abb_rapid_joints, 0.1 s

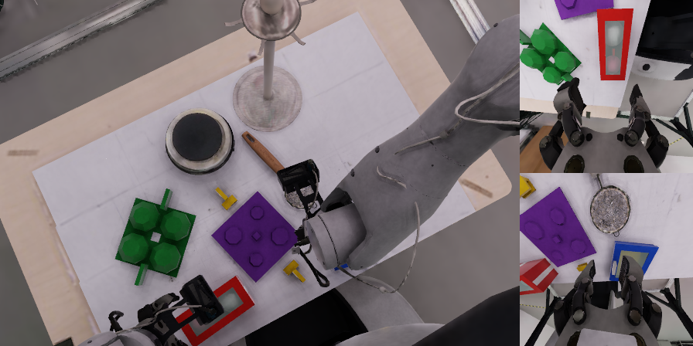R joints -1 -71 -52 -108 90 39 -33, 244 -111 70, 15 0 -99, -11 -99 -1, 44. L joints 61 -25 -20 -124 57 -19 -52, 198 190 135, 4 -26 -97, -99 -13 0, 83. Camera 230 20 1024, 16 -8 -98, -46 -89 0
T_ROB_R: MoveAbsJ [-1.0,-71.5,-51.8,-107.9,90.0,39.0,-32.8], vmax, fine, tool0;
T_ROB_R: g_MoveTo 44.2;
T_ROB_L: MoveAbsJ [61.3,-24.6,-20.4,-124.2,57.0,-19.2,-51.7], vmax, fine, tool0;
T_ROB_L: g_MoveTo 82.9;

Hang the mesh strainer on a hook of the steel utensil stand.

T_ROB_R: MoveAbsJ [1.5,-74.4,-54.1,-103.5,84.3,37.5,-26.7], vmax, fine, tool0;
T_ROB_R: g_MoveTo 44.7;
T_ROB_L: g_MoveTo 84.2;
